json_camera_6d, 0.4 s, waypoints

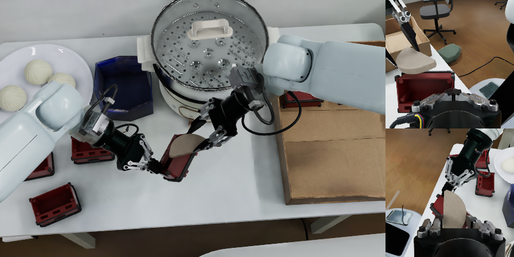R 1 28 948, -61 51 61, -31 -86 42, 45. L -63 106 985, 72 53 46, -43 85 -31, 3. Camera 1094, 0 -39 -92
{"right": {"position": [0.001, 0.028, 0.948], "rotation": [-0.733, -0.066, -0.677, -0.306, -0.857, 0.415], "gripper": 0.045}, "left": {"position": [-0.063, 0.106, 0.985], "rotation": [0.551, -0.026, -0.834, -0.429, 0.848, -0.311], "gripper": 0.003}}

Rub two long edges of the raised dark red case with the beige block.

{"right": {"position": [0.002, 0.030, 0.955], "rotation": [-0.737, -0.065, -0.673, -0.309, -0.853, 0.420], "gripper": 0.000}, "left": {"position": [-0.062, 0.106, 0.986], "rotation": [0.547, -0.036, -0.836, -0.426, 0.848, -0.315], "gripper": 0.000}}
